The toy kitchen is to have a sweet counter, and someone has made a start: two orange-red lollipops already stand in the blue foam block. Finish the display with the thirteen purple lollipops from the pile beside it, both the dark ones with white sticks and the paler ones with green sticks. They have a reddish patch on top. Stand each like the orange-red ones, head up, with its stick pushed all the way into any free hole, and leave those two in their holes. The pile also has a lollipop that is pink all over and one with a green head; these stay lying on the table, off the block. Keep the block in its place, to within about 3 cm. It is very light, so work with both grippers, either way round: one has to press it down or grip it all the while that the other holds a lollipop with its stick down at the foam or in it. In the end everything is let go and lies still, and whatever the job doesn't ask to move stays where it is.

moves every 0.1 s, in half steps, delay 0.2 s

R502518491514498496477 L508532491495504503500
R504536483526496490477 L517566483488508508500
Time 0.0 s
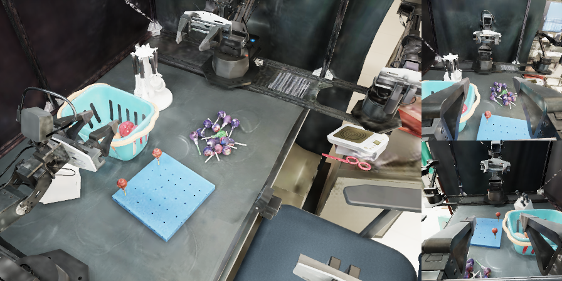C547 R484625451457500410410502543063 L445622379548497588587489452063

R506540477536494488488 L530600470479514516500
R509538474539492488500 L536622465471518523500
R509534476543492486500 L539640459461520532500
R509532479547492484500 L537644458454522540500
R509530479545492486500 L537642458456522541500
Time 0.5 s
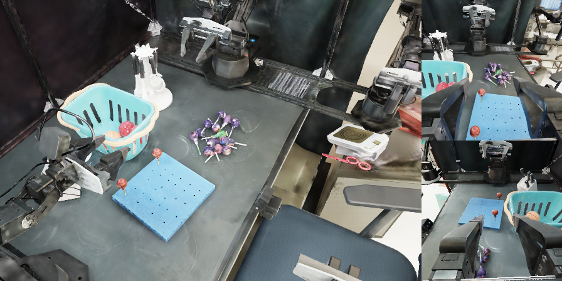C547 R484636447461528412408499540041 L450644373555518582584492446063

R509528479541490487500 L536640460457522540500
R507526479536490488500 L532622464468520536500
R507522479530492489500 L528608466477518531500
R507520479526494490500 L523586472487514523500
R507522479522494492500 L519568477492510516500
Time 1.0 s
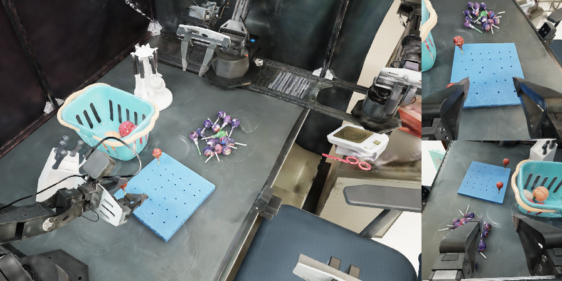C547 R486645444471559425406496534041 L457673365555556562575498434063

R506508484512496495500 L511540486496506507500
R502494488 L505518494
R501488493 L501504498
R502484491
R502484491
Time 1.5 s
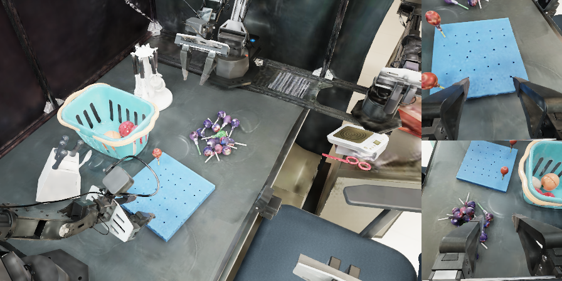C547 R486650443475569432405497531041 L460681363554562557572501430063

R501484493
R502490494
R503492497
R501496498
hold
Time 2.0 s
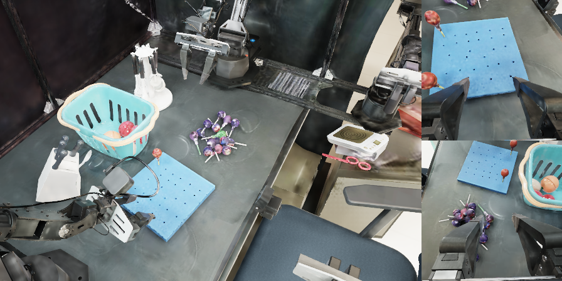C547 R487648442475568431405497531041 L460681362554562557572501430063

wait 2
R503508503511496499500 L502508504
R509516505524494493500 L501518508502498501500
R512526507533490491500 L502526510
R514528509536490491500 L502530507
R512526507535490490500 L505528507
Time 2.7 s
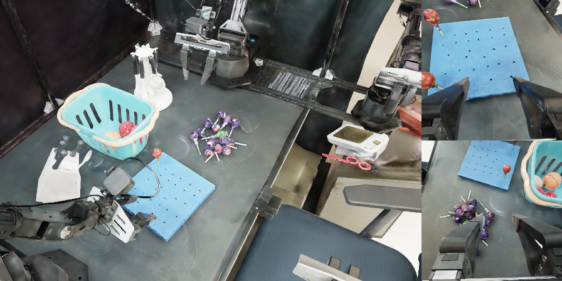C547 R488650442479575438404496528041 L460684363554561558572502431063

R512524507536488491500 L504530501
R511520509532488490500 L506530499
R511520509529490490500 L505530497498502499500
R511520509526492490500 L504528493
R509518508525492492500 L499526492
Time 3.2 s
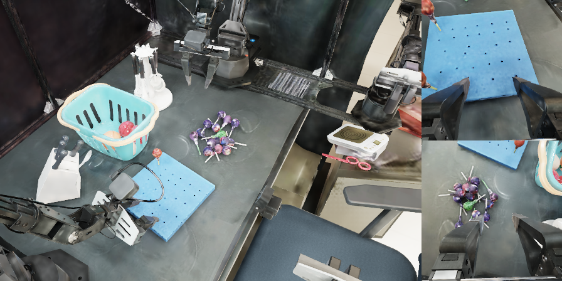C547 R490655444490590457402498520041 L461690364554561558573501431063

R508512506517492496500 L495518493
R505506504507496498500 L498508496
L498506496
L498504496
L498504496
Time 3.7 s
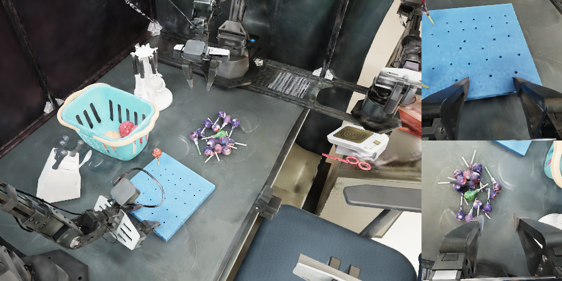C547 R491657445494594467402500517041 L462693364555561557572501431063

L498502496
hold
hold
hold
hold
L500508497
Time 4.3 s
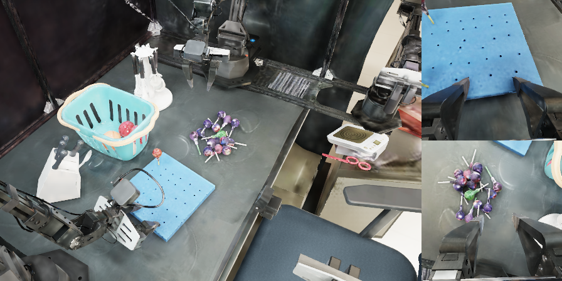C547 R491657445494594467401500517041 L461693364555561557572501431063

L498512499
L498518499
L498520496
L498516496
L494518495495500503500
L495516493495500503500
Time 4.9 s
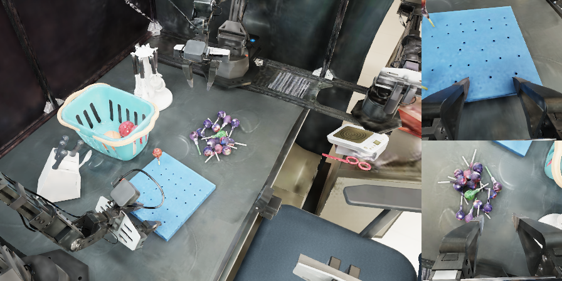C547 R491657445494594467401500517041 L462693365556558559572501430063

L492518494493500505500
L494518492493500505500
L494518492493500505500
L494518492493500505500
L492518494493500505500
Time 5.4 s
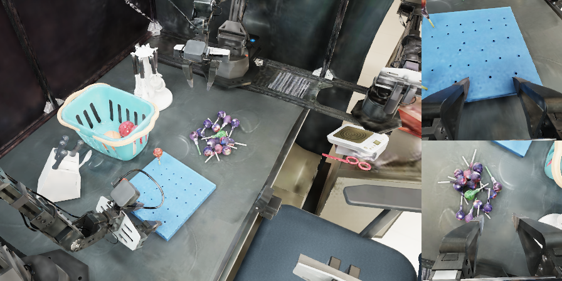C547 R491657445494594467401500517041 L463693365557558559572501430063

L494518492493500505500
L492518494493500505500
L492518494493500505500
L491518492493498505500
L492516494493498505500
L494518492493500505500
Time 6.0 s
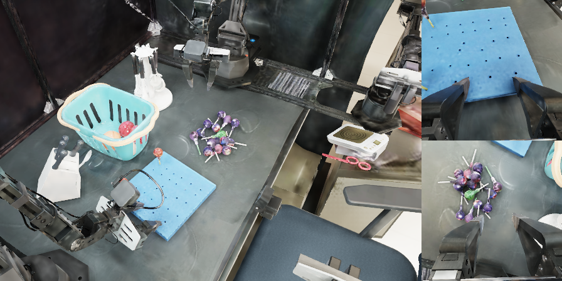C547 R491657445494594467401500517041 L463693365557558559571501430063

L492518494493500505500
R514518480501520486500 L492518494493500505500
R528538463503540471500 L491520492493498505500
R534544453506560461500 L491520492493498505500
R529538452510572456500 L492520494493498505500
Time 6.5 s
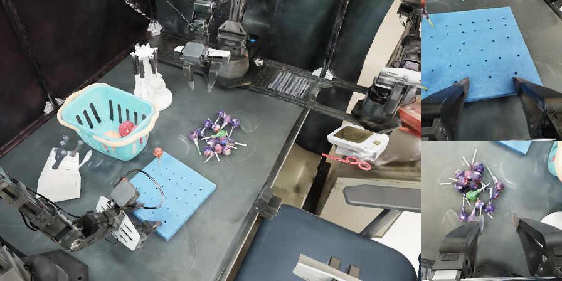C547 R494661443498595469404507528041 L463693365557557559571501430063

R525532453511578458500 L491520492492498506500
R523528457511580458500 L492518491492500506500
R522526461516580459500 L492518491492500506500
R520524462517580460500 L492516494492498506500
R519528464519578464500 L492518491493500505500
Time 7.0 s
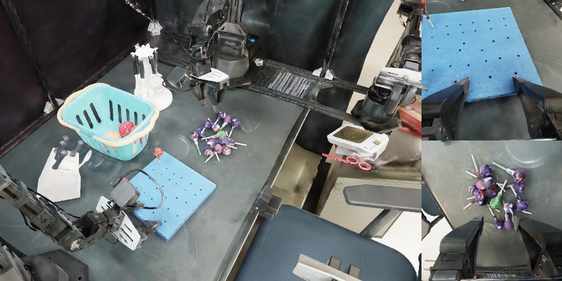C547 R501670435514596476445528579041 L463693365557557559571501430063

R519532461521578465500 L492518491493500505500
R520538462523570472500 L492518491493500505500
R523544462522562477500 L492518494493500505500
R521552468514540486500 L492520494493498505500
R520558475508520491500 L491520492493498505500
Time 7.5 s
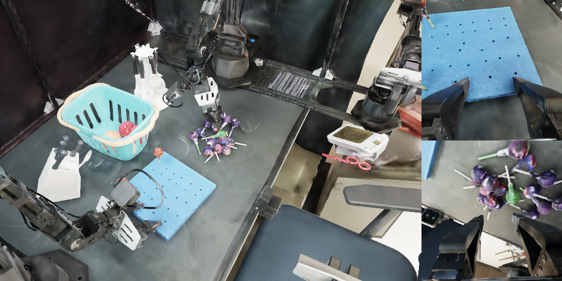C547 R506680429526595482506517598041 L463693365557558559571501430063

R515552479503506497500 L491518492493498505500
R514546486 L489520491492498506500
R509526492 L491520492492498506500
R503510497 L492520491492500506500
L492520491492500506500
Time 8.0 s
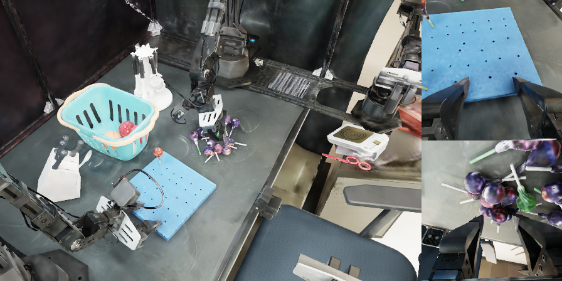C547 R510691424528594483514513598041 L463693365557557559571501430063

L489520491492500506500
L489520491492500506500
L492518491492500506500
L489518491492498506500
L491516492493498505500
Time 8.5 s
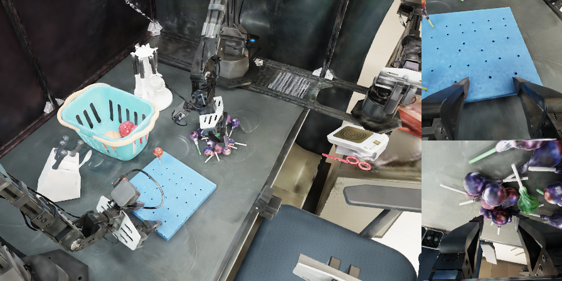C547 R510691424528594483515513598041 L463693365557557559571501430063

L491518492493498505500
L492520491493500505500
R500500500499500502460 L490520490493500505500
R500498500499500502460 L491520492492498506500
R498498499499500502475 L491520492492498506500
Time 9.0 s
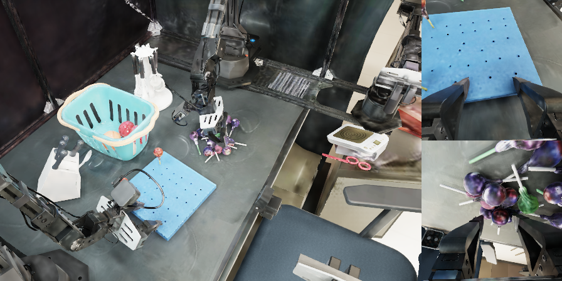C547 R510691424528594483515513598026 L463693365557557559571501430063

R500496500500500500478 L491520492492498506500
R501496498500500500478 L492520491492500506500
R498496499500500500478 L489520491492500506500
R491460498494500501490 L491518492492498506500
R483422496490502502490 L489518491492498506500
R454398465458496517490 L492518491492498506500
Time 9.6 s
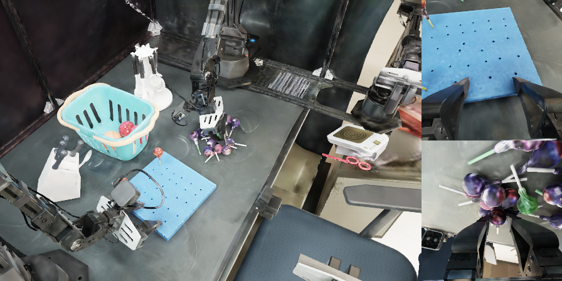C547 R510690425528594483514513598023 L463693365557557559571501430063

R427394435428492531490 L489518491492500506500
R415420420415488549490 L490520490493500505500
R417450421416490561490 L489522491493500505500
R423472421431492578490 L491520492493498505500
R425482428445500589490 L489520491492498506500
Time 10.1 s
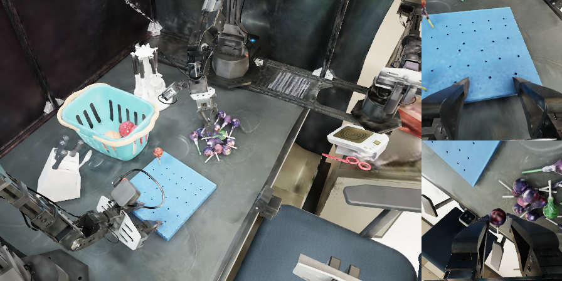C547 R497671412508580441493560580023 L463693365557557559571501430063

R450484435462500580490 L489520491492498506500
R463502457484502567490 L490522490492500506500
R452510458493510575490 L490522490492500506500
R440514450501520587490 L489522491492498506500
R434506435504524599490 L489522491492498506500
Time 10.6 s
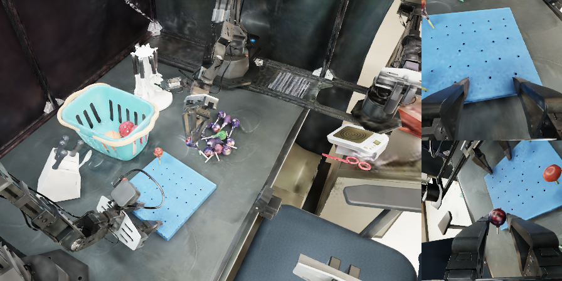C547 R484667399467552421452562562023 L463693365557557559571501430063

R424504422510534599490 L489522491492498506500
R417506419512544595490 L490524490492500506500
R414514422515550577490 L490524490492500506500
R416520429514550558490 L491520492492500506500
R431526446509538536490 L488520490492498506500
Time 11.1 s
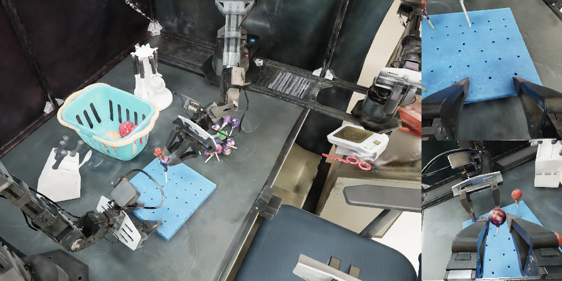C547 R466669383422517440441512580023 L463693365557557559571501430063

R441528462503526518490 L489518491492498506500
R460514480499514507490 L489518491492498506500
R474500491497508503490 L488520490492498506500
R488496495 L489522488492500506500
R494494498 L490522490492500506500
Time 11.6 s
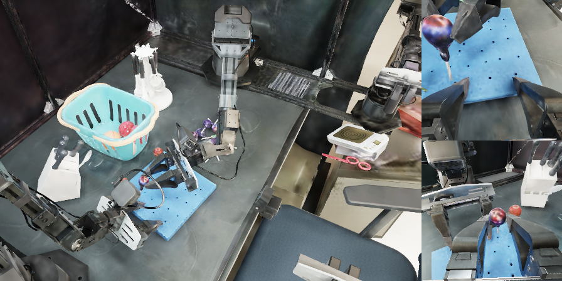C547 R457675376411507455455500589023 L463693365557557559571501430063

R497494497 L490522490492498506500
R497494497 L489524491492498506500
R497494497 L489524491492498506500
R497496500 L488522490492500506500
L488520490492500506500
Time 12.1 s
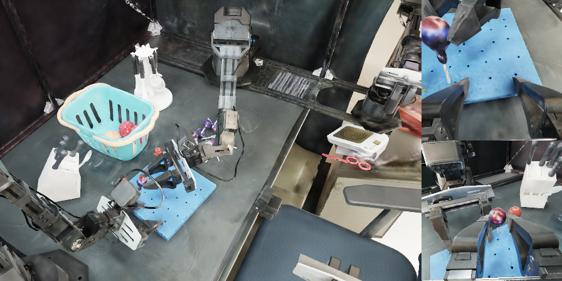C547 R456674375410506456456500590023 L463693365557557559572501430063

L488520490491500508500
L490516490492500506500
L488518490492498506500
L488522490492498506500
L489524491492498506500
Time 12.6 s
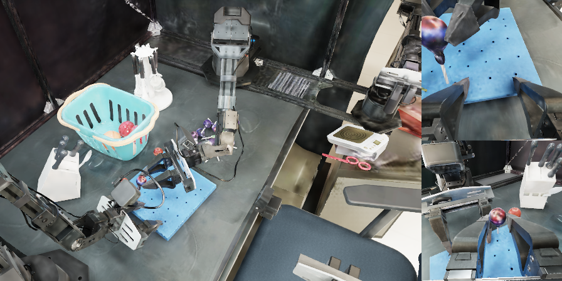C547 R456674375410506456456500590023 L463693365557557559571501430063

L490524490493500505500
L488524490492498506500
L490520490492500506500
L488520490491498508500
L488520490491498508500
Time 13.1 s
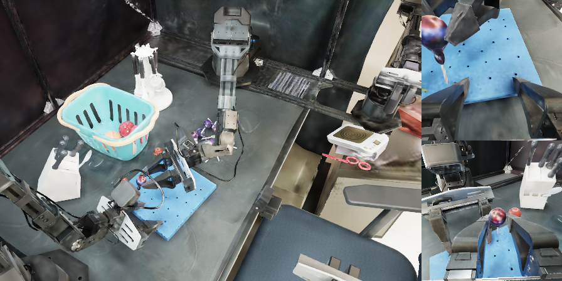C547 R456674375410506456456500590023 L463693365557557559571501430063

L489518491492498506500
L490520490492500506500
L489522488492500506500
L489522491492500506500
L488524490492500506500
R507510501498500499490 L490522490492498506500
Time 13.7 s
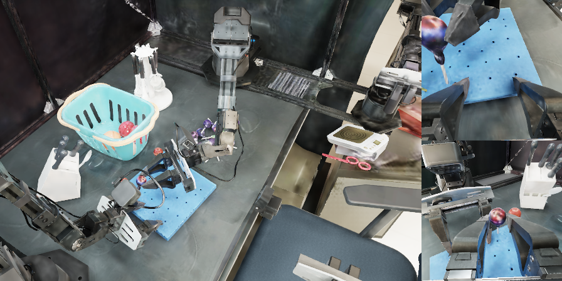C547 R456674375410506456456500590023 L463693365557557559571501430063

R513518506494500498490 L489522488492498506500
R511518506 L490520490492500506500
R509514505 L488522490492500506500
R509510502 L488522490492500506500
R509508502 L489522491492498506500
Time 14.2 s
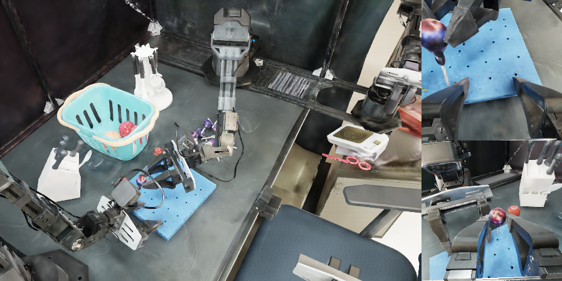C547 R456675376410505457457503590023 L463693365557557559571501430063

R509508502 L490522490492498506500
R507508501 L488522490492498506500
R503504500 L488524490492500506500
L488524490492500506500
L489524488492500506500
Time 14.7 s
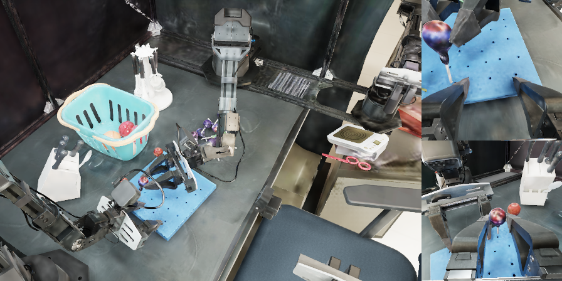C547 R457676376410505456456503590023 L463693365557557559571501430063

L489522491492498506500
L489522488491498508500
L488520490491498508500
L488520490491498508500
L488522490492498506500
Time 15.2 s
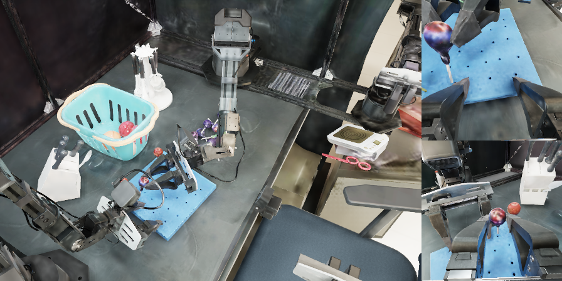C547 R457676376410505456456503590023 L463693365557557559571501430063

L489522488492500506500
L488522490492500506500
R500502500 L486524489492498506500
R502506501501498498490 L488522490492498506500
R502510501 L490520490492498506500
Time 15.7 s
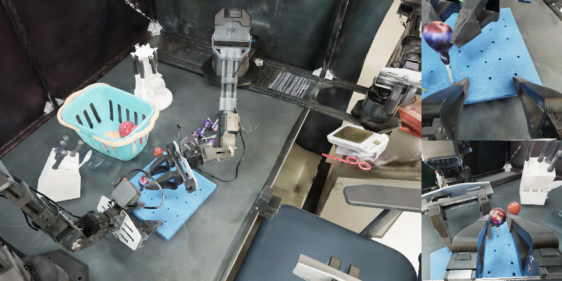C547 R457676376410505456456503590023 L463693365557557559571501430063

R500510500 L488522490492500506500
R500508500 L488522490492500506500
R499508502 L489522488492500506500
R500504503500500497490 L488522490492498506500
R502502504503498497490 L488522490492498506500
